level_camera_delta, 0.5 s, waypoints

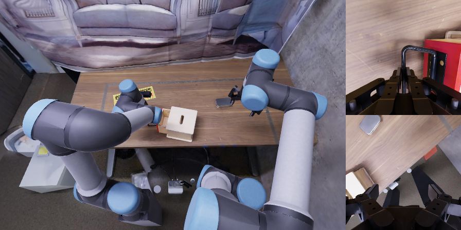R 283 736 466, 0 100 -1, 75 -1 -66, 85. L -162 1002 576, 25 97 -6, 94 -26 -20, 8. Camera 1057, -2 86 51, 100 3 0

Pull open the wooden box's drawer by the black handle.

R500500500 L486499504500500499492
